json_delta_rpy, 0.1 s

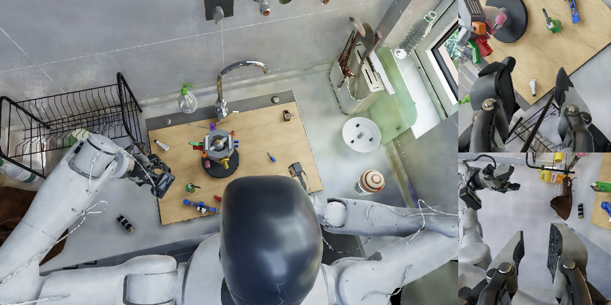R 273 -33 213, 32 94 6, 10 3 -99, 24. L 302 269 296, 8 -47 -88, -76 54 -35, 36. Camera 50 48 1243, 32 1 -95, 1 -100 -1

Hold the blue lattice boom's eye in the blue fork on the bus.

{"right": {"position": {"x": -6.7, "y": 8.2, "z": -6.2}, "rotation": {"roll": 0.3, "pitch": -4.0, "yaw": 3.8}, "grip": 0.21}}
